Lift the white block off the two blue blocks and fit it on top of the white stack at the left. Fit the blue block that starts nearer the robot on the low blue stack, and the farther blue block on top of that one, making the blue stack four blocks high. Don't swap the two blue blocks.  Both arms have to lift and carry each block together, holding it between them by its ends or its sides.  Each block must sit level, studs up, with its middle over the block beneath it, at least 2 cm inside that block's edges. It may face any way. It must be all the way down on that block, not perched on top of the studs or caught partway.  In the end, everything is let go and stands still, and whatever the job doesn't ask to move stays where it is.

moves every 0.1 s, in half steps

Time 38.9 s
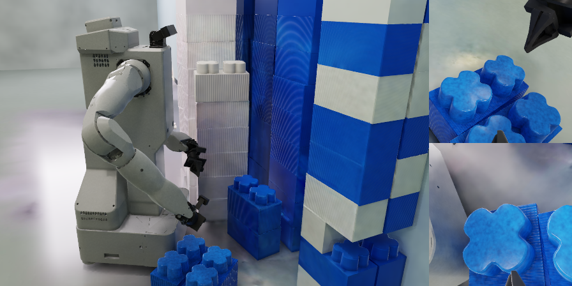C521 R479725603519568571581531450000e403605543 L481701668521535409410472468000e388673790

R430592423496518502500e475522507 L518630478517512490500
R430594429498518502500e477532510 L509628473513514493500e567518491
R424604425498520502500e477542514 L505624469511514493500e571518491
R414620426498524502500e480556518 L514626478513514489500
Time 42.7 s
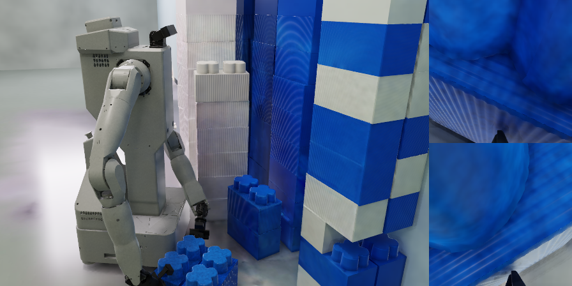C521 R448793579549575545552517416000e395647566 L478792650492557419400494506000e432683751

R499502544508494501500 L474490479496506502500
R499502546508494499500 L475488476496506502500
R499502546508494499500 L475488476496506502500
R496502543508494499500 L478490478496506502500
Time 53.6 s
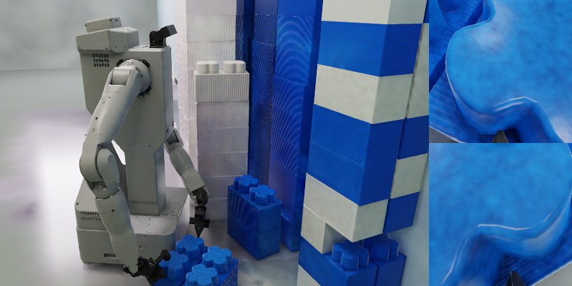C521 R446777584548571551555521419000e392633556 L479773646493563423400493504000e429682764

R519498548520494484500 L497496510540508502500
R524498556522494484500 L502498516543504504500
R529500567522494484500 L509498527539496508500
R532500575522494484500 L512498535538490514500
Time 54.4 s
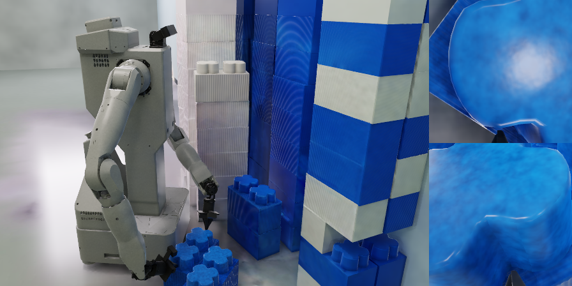C521 R458776603557544569566526429000e392648568 L490772664490592463404480478000e436681765

R524506596517494492500 L507498552500460520500
R529504587515494492500 L497500551496460521500
R539504580513496493500e503544548 L493500551494460519500
R500500500500500500500 L500500500500500500500
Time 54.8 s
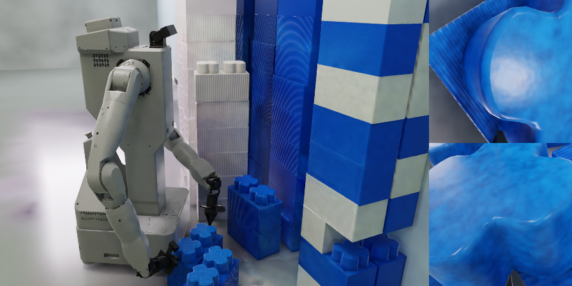C521 R460775613555536575570529434000e392653572 L493771674491591459415472456000e428682768

R500500500500500500500 L500500500500500500500
L503490494494496505500
R498504504 L496496502497494506500
R502506500 L489508507
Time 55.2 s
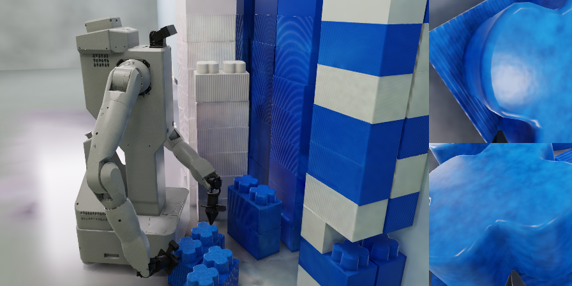C521 R459775614555535576571529435000e392653573 L495770673492591458415472456000e428682768

R500506498 L488508505
R502506498 L490506503
R502506496 L490506503
R502506496 L492504503
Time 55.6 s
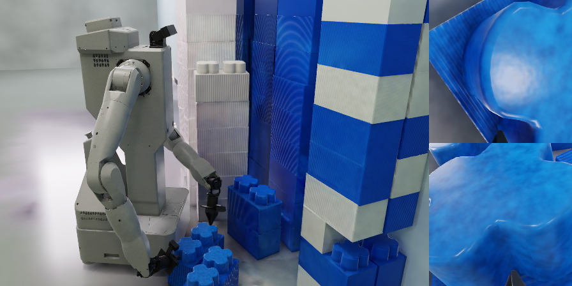C521 R459775614555535576571529436000e392653573 L495771673492591459415472456000e428682768

R502506496 L494502501
R500504498 L496500500
hold
R502502496
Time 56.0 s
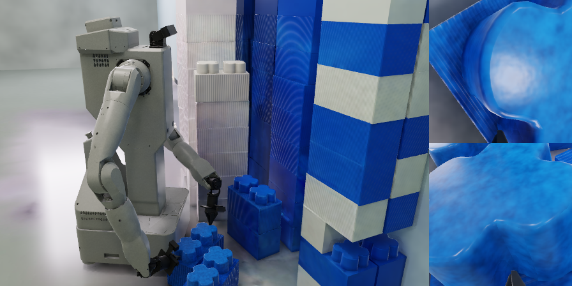C521 R459775614555536576571529435000e392653573 L494771673491591459415471456000e428682768

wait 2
R495504486498502500500 L505500512502494498500
R489506473496502500500 L511502525504488496500
R484512461492502501500 L523504544507480491500
R479516454490502501500 L535510565513476489500
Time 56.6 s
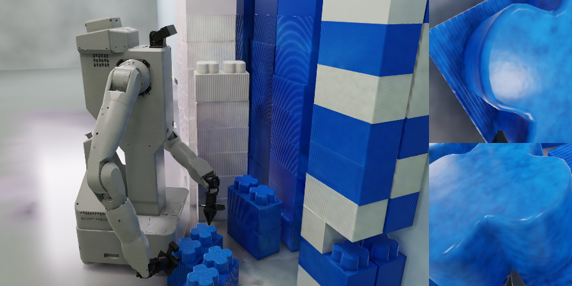C521 R459776611556537574569528433000e392654573 L493769674494590456419470450000e422683768

R483532455488504501500e484514518 L540516574515470486500
R488546463486504503500e487528533 L536518575515466486500
R484560482488504505500 L521522562511466489500
R476568498491502507500 L509524545507470489500
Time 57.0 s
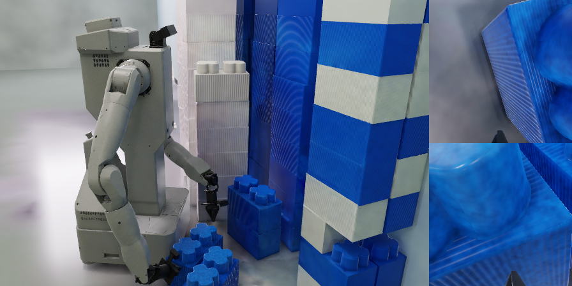C521 R460785605559544568566522428000e392659579 L498771684509591460431477432000e412683766

R491552509494502503500 L509530549503474488500e456498501
R509532513496504498500 L514534561501474486500e465496514
R518516516498504496500e499522530 L522536576501478486500
R514512519e493518529 L529538585505480485500
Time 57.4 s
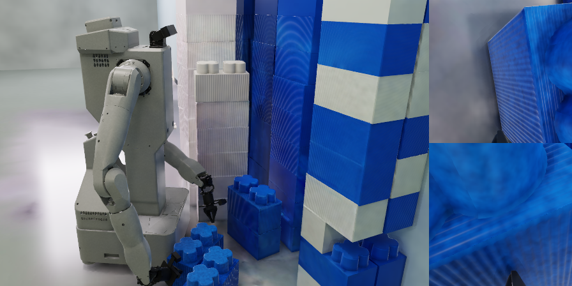C521 R464791609561545565565520426000e394665587 L498774687521587455440475424000e404682766

R507510527500502498500 L520534572505486489500
R500510540500500498500 L515530563505488489500
R503506548502498498500 L516526559507490489500
R511502551 L516526559507492491500
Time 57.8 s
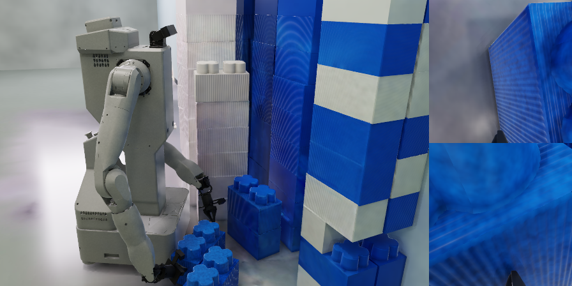C521 R467792616563544564563518425000e394668591 L499778693528584453444475421000e401682767

R517502548504498498500 L518526560507492489500
R521500546504498496500e499518532 L521528562505492489500
R522500542503498494500e497518532 L519528564505492491500e505496526
R512502543 L519528562507494491500
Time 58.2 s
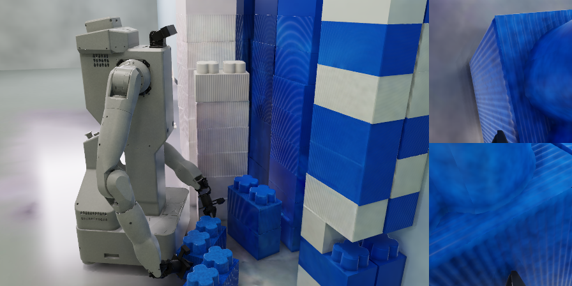C521 R474792625565540565564517425000e395671596 L499781697534580451446473420000e400681769

R497506532502498498500 L521524562509496489500
R497502514 L518524558509496489500
R494502503 L519518548509496491500
R491502495e492502505 L514514541510498495500
